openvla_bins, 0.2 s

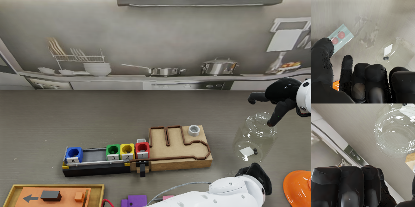R 341 24 681, -3 74 68, 18 67 -72, 72, tips -41 -113 180, -46 -204 179, -13 -137 112, 2 -131 102, 13 -132 90. L 268 269 670, -1 72 69, 73 -47 50, 33, tips -3 130 184, -4 177 182, 2 139 117, 13 138 107, 27 128 86. Camera 682, 1 -73 -68

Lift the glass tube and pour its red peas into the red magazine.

128 128 128 128 128 128 208 128 128 128 128 128 128 128 128 128 128 128 128 128 128 128 127 136 136 127 129 130 85 128 128 128 128 128 128 128 128 128 128 128 128 128 128 128
